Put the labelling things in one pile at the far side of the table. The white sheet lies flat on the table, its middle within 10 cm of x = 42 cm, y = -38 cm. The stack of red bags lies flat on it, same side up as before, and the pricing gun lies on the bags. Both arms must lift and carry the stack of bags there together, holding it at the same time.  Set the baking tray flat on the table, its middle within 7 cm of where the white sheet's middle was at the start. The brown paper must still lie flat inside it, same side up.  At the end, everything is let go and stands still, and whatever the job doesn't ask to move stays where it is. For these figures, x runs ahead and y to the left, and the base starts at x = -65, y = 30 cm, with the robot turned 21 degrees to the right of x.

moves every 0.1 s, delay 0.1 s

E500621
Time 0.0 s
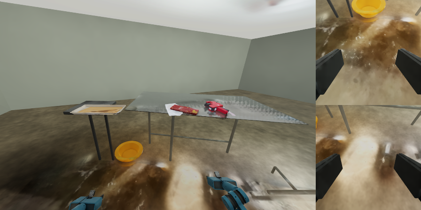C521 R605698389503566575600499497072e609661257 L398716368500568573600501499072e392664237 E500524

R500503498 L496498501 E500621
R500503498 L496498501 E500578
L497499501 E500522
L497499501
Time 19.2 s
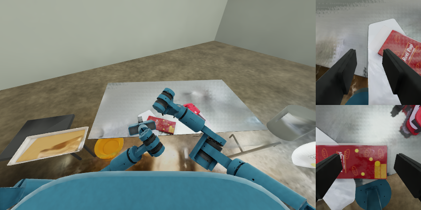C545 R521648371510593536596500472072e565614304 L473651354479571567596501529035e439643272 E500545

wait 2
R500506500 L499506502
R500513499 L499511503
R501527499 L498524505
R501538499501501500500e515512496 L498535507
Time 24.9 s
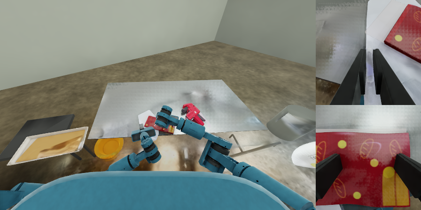C545 R521673371510592537596500472072e574620302 L472673357479571567595500530009e432648267 E500545

hold
hold
L494500502
L487500505
L473499510
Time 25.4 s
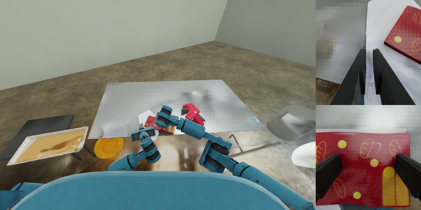C545 R521673371510592537596501472072e574620302 L472673358479571567596500530009e430648267 E500545

L461499514500501500492
L454499516
L452499516500501500492
L452499517
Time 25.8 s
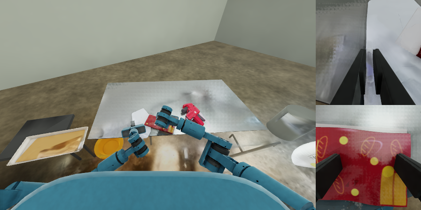C545 R521673371510592537596500472072e574620302 L455673364480571567596500528009e418650269 E500545

L451499517501501500492
L455498519501502500492
L458499520
L469499526500503501492
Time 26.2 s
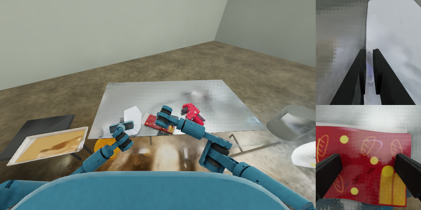C545 R521673371510592537596500472072e574620302 L436673371482571568597499526009e403651272 E500545

L479499532500505501492
L491498539500506500492
L500498544500507500492
L506497547500508500492
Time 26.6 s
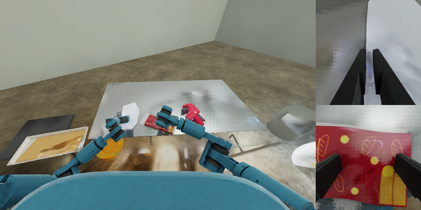C545 R521673371510592537596500472072e574620302 L430673386488571569598499517008e395646280 E500545

L509497548500508500492e504480530
L512497548501508500492e508479529
L514498546501508500492
L519498539500506500492
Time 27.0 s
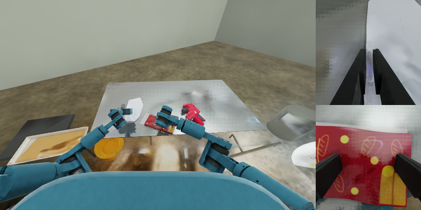C545 R521673371510592537596500472072e574620302 L435673406497571571600500504008e396638292 E500545

L525497534500504500492
L535497526
L542498520
L547498516
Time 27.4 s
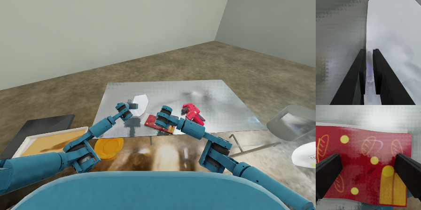C545 R521673371510592537596500472072e574620302 L447673419500571570600500500008e405629303 E500545

L549497513
L548498512
L547498512e537465518
L530502507e522473514
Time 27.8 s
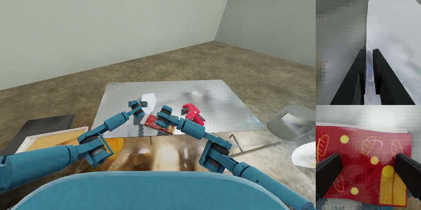C545 R521673371510592537596500472072e574620302 L467673424501571570600499500008e422619309 E500545

L512505504
L503505501
hold
hold
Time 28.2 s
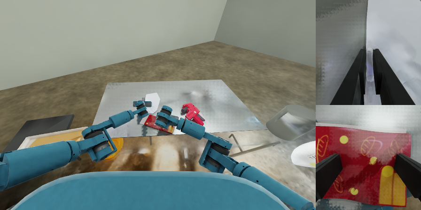C545 R521673371510592537596500472072e574620302 L472674426501571571600500499008e427613312 E500545

hold
R500498500 L500500500500500500514
R500495500 L500500500500500500512
R500490500 L500483500500500500510
R500485500 L500466500
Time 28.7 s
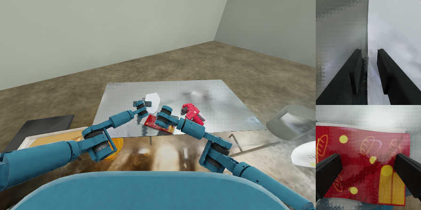C545 R522672370511592537596500472072e574620303 L473673426501571571600500499021e426613312 E500545

R500480502e504487512 L505464484497496491505e480503504
R501478503e505484513 L508468468494492483500e475512498
R505481510499501500500 L512479450491489476507
R506485514497502501500 L516487436488486468506
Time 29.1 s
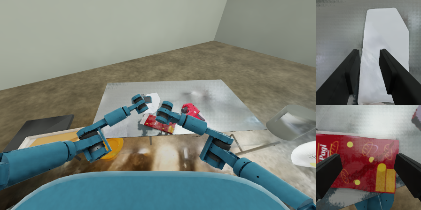C545 R522665371511593536596500471072e575615307 L475659416508575566598483509028e420617310 E500545

R509490521496502501500 L516491432487485466509
R511495526496502501500 L516491432487485466506e491540462
R510497524496503501500 L516491433487486467508e491537460
R508498521496502502500 L514491436488487469505
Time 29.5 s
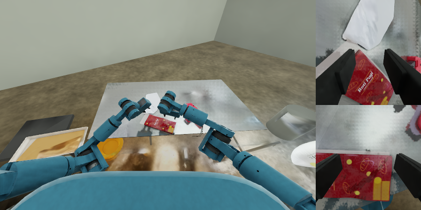C545 R526662380511595530595500468072e575608311 L482654387533576556573442537040e416634296 E500545

R505498514497501501500 L512494454492490478500
R504498508 L508497470494494486500e493514480
R501499504 L504498486497497493500e488505496
L499501497
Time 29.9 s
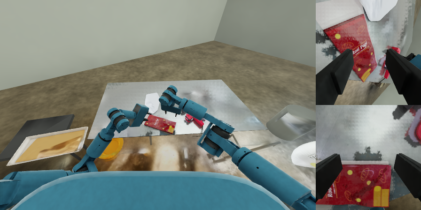C545 R529662386510596527594500466072e573603313 L486651370548571552547429553044e416644283 E500545

hold
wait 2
R501509500500501500500
R501519500
R501527499
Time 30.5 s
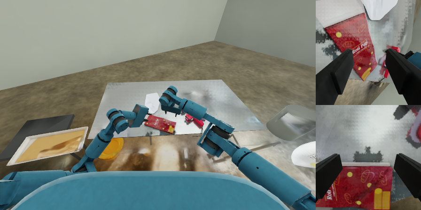C545 R529664386510596527594500466072e573604313 L486651370548571552547429553044e415644282 E500545

R501530499
R500522496
R499514494
R498506488500504500500
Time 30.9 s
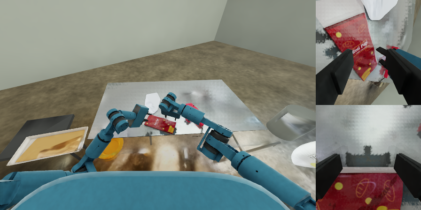C545 R529674385510596526594500465072e572608310 L486651370548571552547429553044e415644282 E500545

R497502481500507500500
R495500475500509500500
R495501470499513500500e502509494
R493501470500514501500e500508494
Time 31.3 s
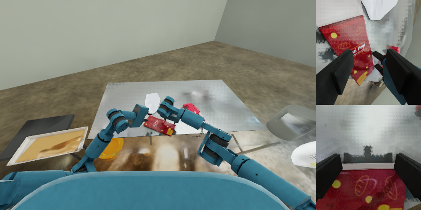C545 R527675376513596525589500454072e572613308 L486651370548571552547429553044e415644282 E500545

R493500471500513500500
R491500471499513500500
R489499473500513500500
R495494486500508500500
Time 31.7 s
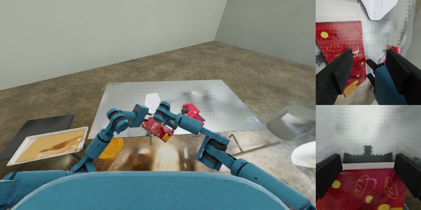C545 R524675364518596522577500436072e570615305 L486651370548571552547429553044e415644282 E500545

R501489499
R503492503e507492508
R501497501e506495506
R502499501
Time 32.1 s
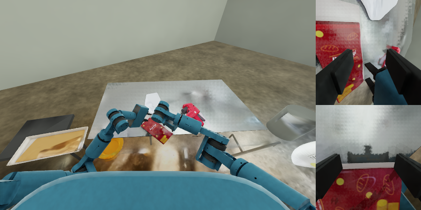C545 R523673362519596520574500433072e569615305 L486651370548571552547429553044e415644282 E500545

hold
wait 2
R500491500 L502501496
R500483500 L504502492
R500476497502500504500 L508505481e491504495
